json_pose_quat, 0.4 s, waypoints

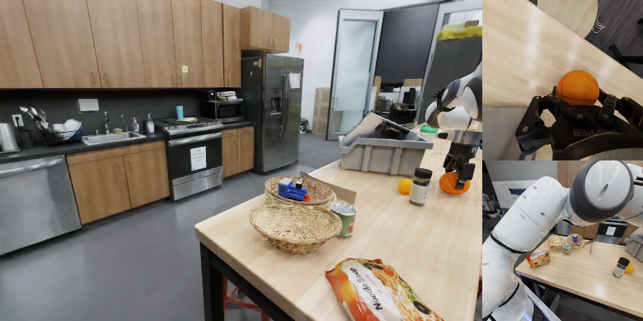R 421 -597 33, -2 2 -100, -69 72 3, 88. Camera 71 502 400, 84 -44 -31, -47 -88 0
{"arm": {"position": [0.421, -0.597, 0.033], "rotation": [0.005, 0.373, -0.928, -0.012], "gripper": 0.088}}

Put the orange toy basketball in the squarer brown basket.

{"arm": {"position": [0.420, -0.597, 0.028], "rotation": [0.001, 0.374, -0.927, -0.001], "gripper": 0.046}}
